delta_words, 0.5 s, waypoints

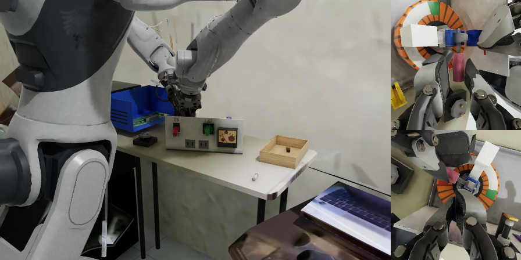R -31 331 1131, -11 79 60, 99 5 12, 0. L -49 338 1173, 31 68 -67, -29 -60 -75, 13. Camera 445, 0 32 95, 100 0 0

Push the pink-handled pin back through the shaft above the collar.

L right 9 near 3 tipaway 0 close 13
